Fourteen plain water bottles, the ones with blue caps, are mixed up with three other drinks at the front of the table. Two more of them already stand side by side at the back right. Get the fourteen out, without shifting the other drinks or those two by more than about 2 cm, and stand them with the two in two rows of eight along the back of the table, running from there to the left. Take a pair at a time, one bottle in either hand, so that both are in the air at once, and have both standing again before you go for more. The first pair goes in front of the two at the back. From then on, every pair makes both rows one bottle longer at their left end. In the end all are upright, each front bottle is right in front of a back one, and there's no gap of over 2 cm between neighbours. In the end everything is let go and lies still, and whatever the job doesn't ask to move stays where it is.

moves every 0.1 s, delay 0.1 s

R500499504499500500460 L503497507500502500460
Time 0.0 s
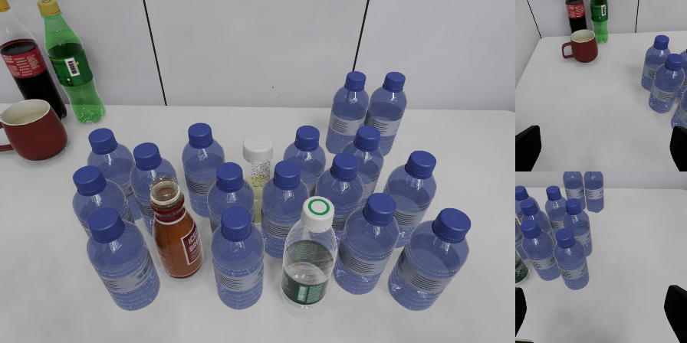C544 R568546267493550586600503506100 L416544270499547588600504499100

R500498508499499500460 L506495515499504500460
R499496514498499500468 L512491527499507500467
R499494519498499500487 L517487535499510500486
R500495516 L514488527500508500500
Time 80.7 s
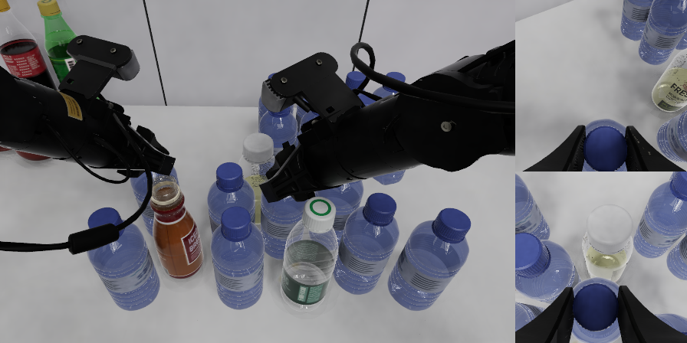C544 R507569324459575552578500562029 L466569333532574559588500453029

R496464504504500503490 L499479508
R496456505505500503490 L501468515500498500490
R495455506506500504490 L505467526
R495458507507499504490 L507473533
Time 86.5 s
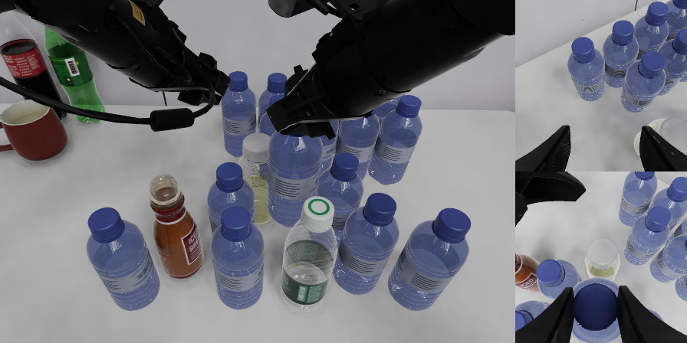C544 R509547323461576551579500561029 L480554345536573558585500447053

R497455502505499504490 L488509463497503502500
R496452502506499504490 L488509463497503502500
R495449503505499504490 L486509460497503502500
R494445505505499504490 L485510456497503502500
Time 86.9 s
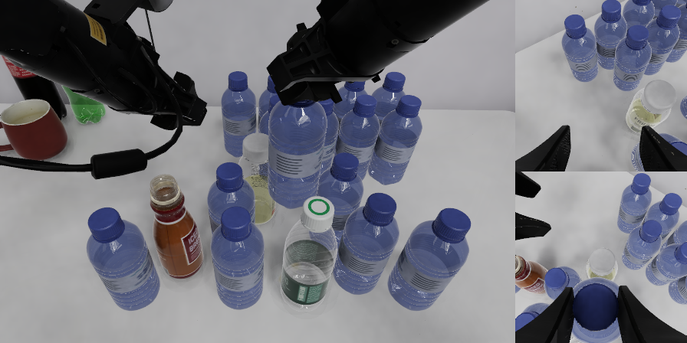C544 R509538324460576551579500561029 L476553334537573557584500445053

R485447510505498504490 L485509456497503502500
R477451513504497503490 L484509456497503502500
R480464510504497503490 L488509469497502502500
R474472511504496503490 L489511476497502502500
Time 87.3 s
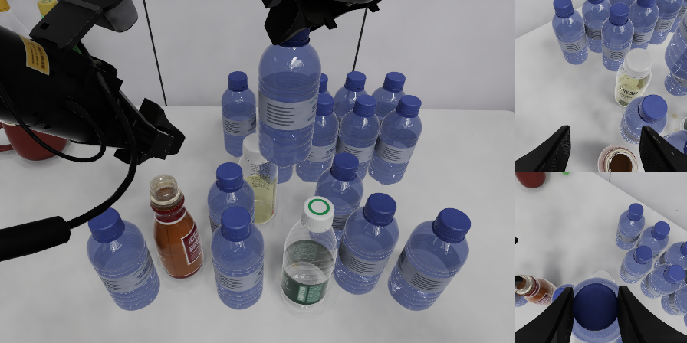C544 R505526328459575552579499562029 L473552321540572556581500442053

R467477514504496503490 L490512479496501503500
R462478516504495503490 L490512478496502503500
R460483517504495504490 L492512481496502503500
R461488518505496504490 L492514482495501503500
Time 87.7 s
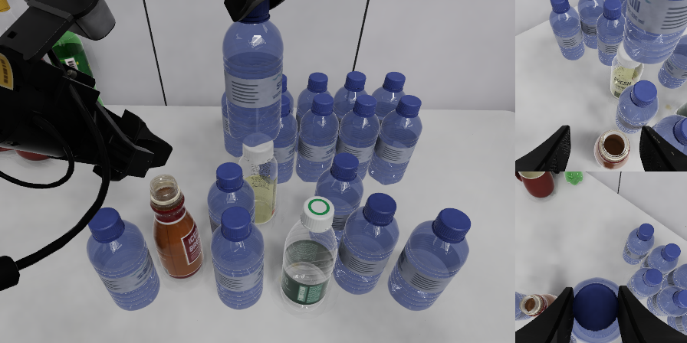C544 R496524333458576550576499565029 L471551316541571557581500441053

R461492519505496504490 L492514483495501503500
R465499520504497504490 L492516484495501504500
R469504520504498504490 L492517485494501504500
R477502516505498504490 L493517487494501504500
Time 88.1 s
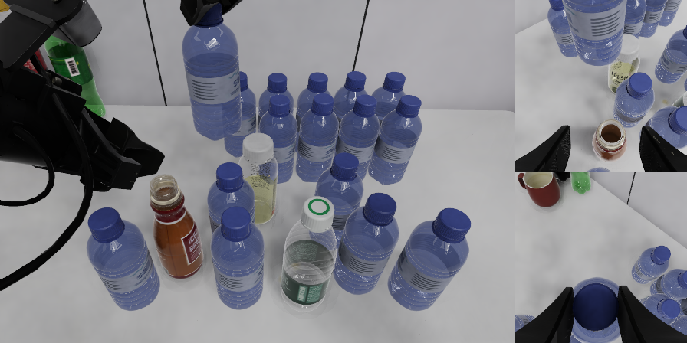C544 R485529341457576549575499567029 L470551313542571556580500440053

R484505517505500505490 L493517488494501504500
R489507519506501506490 L494517488494501504500
R493510522507502506490 L494518488494500504500
R498515523506502505490 L494518488494500504500
